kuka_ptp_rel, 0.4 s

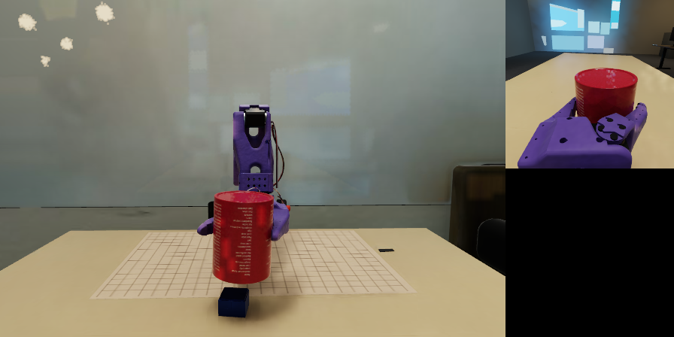R joints -7 11 62 -74 -86, 276 31 94, 99 13 0, 13 -99 3, 71. Camera 657 56 213, -99 -8 -12, -8 100 0

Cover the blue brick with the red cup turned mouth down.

PTP_REL {A1 1.13, A2 0.80, A3 -1.30, A4 -0.17, A5 -1.03}
GRIP(30.0)
